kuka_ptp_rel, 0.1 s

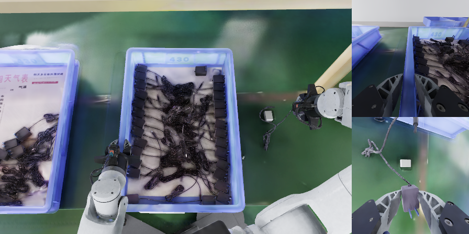R joints -101 42 40 -105 50 -11 14, 283 -561 118, 34 -6 -94, 86 -39 34, 37. L joints 91 -61 -62 -121 -35 46 18, 448 65 81, 75 -34 -56, -42 -91 -1, 22. Camera 100 14 1036, 34 -16 -93, -42 -91 0

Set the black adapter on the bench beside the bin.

R: PTP_REL {A1 -1.10, A2 -2.83, A3 -2.71, A4 0.52, A5 -3.01, A6 -1.02, A7 -3.53}
R: GRIP(18.4)
L: GRIP(11.8)
